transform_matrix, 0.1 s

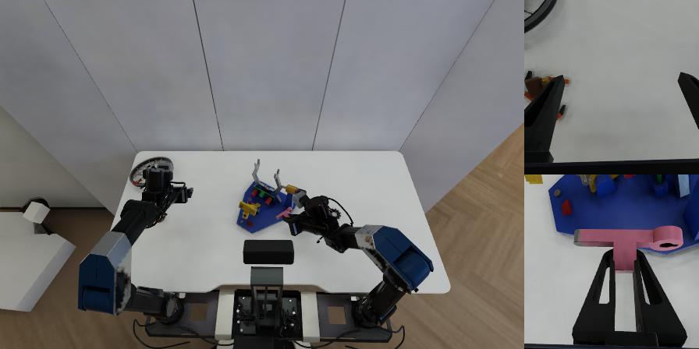R 277 -67 85, 47 63 -61, 63 -73 -26, 16. L 331 307 174, 70 0 -71, 1 -100 1, 95. Camera -139 4 951, 57 2 -82, 2 -100 -1
right matrix: 0.611 0.634 0.475 0.277 0.261 -0.727 0.635 -0.067 0.748 -0.263 -0.610 0.085; gripper: 0.016
left matrix: 0.713 0.013 0.701 0.331 0.019 -1.000 0.000 0.307 0.701 0.013 -0.713 0.174; gripper: 0.095

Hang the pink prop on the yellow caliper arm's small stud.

right matrix: 0.498 0.738 0.455 0.273 0.368 -0.655 0.660 -0.036 0.786 -0.161 -0.597 0.070; gripper: 0.000
left matrix: 0.714 0.012 0.701 0.331 0.018 -1.000 -0.001 0.306 0.700 0.013 -0.714 0.174; gripper: 0.097
